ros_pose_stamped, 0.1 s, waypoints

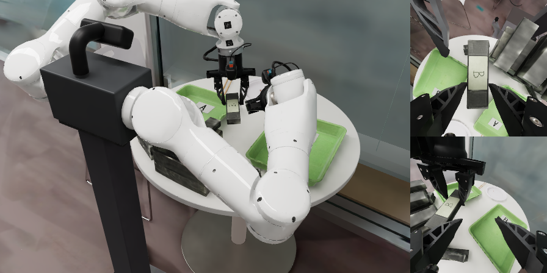R 405 -252 300, 62 51 -60, 71 -68 16, 66. L 405 -150 271, -5 -14 -99, -48 87 -10, 41. Camera -537 -608 922, 69 41 -60, 50 -86 -1
right_pose: {position: {x: 0.4049, y: -0.2520, z: 0.2999}, orientation: {x: -0.808, y: -0.385, z: -0.432, w: 0.107}}
right_gripper: {position: 0.0664}
left_pose: {position: {x: 0.4053, y: -0.1501, z: 0.2706}, orientation: {x: 0.247, y: -0.966, z: 0.060, w: 0.041}}
left_gripper: {position: 0.0414}

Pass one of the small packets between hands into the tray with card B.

right_pose: {position: {x: 0.3971, y: -0.2473, z: 0.2890}, orientation: {x: -0.804, y: -0.391, z: -0.435, w: 0.107}}
right_gripper: {position: 0.0657}
left_pose: {position: {x: 0.4458, y: -0.1639, z: 0.2622}, orientation: {x: 0.345, y: -0.935, z: 0.085, w: 0.014}}
left_gripper: {position: 0.0257}
